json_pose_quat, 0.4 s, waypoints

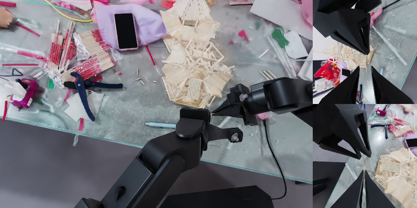R 363 152 161, 9 71 -70, 99 2 14, 3. L 357 201 168, 64 -44 -63, -71 -1 -71, 28. Camera 152 368 699, 42 -9 -90, -10 -99 5
{"right": {"position": [0.363, 0.152, 0.161], "rotation": [0.228, -0.627, -0.676, -0.314], "gripper": 0.003}, "left": {"position": [0.357, 0.201, 0.168], "rotation": [0.116, -0.578, 0.695, -0.413], "gripper": 0.028}}

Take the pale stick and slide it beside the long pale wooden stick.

{"right": {"position": [0.401, 0.013, 0.142], "rotation": [0.184, -0.729, -0.570, -0.331], "gripper": 0.000}, "left": {"position": [0.394, 0.282, 0.140], "rotation": [0.081, -0.732, 0.569, -0.365], "gripper": 0.035}}
